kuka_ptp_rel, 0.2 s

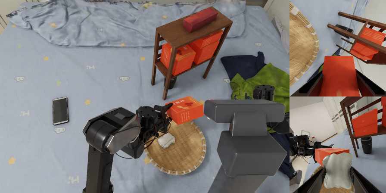R joints 21 90 -40 -30 39 -5, 337 -108 238, 34 85 -41, 77 -50 -40, 42. L joints -36 106 -27 -76 -7 -106, 355 52 195, 66 -69 -30, 55 17 82, 49. Camera 0 194 876, 53 -4 -85, -4 -100 2

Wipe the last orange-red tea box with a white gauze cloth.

R: PTP_REL {A1 9.96, A2 -4.55, A3 2.22, A4 1.97, A5 -17.63, A6 1.97}
R: GRIP(0.0)
L: PTP_REL {A1 -5.97, A2 -0.74, A3 1.09, A4 1.57, A5 13.46, A6 -2.34}
L: GRIP(5.9)
